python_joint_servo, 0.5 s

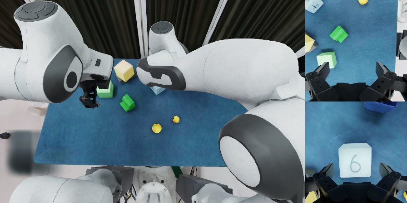R joints 18 24 12 -115 -7 138 37, 524 50 102, -1 0 -100, -74 -68 1, 85. L joints 0 -40 0 -152 -1 112 44, 331 246 301, -2 -1 -100, -100 -3 2, 85. Camera 121 26 826, 36 5 -93, 12 -99 -1
right.servo_j([0.323, 0.423, 0.205, -2.003, -0.117, 2.405, 0.638])
right.gripper.move(0.085)
left.servo_j([0.005, -0.691, -0.005, -2.661, -0.019, 1.950, 0.766])
left.gripper.move(0.085)

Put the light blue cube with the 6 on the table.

right.servo_j([0.322, 0.438, 0.208, -1.997, -0.126, 2.416, 0.636])
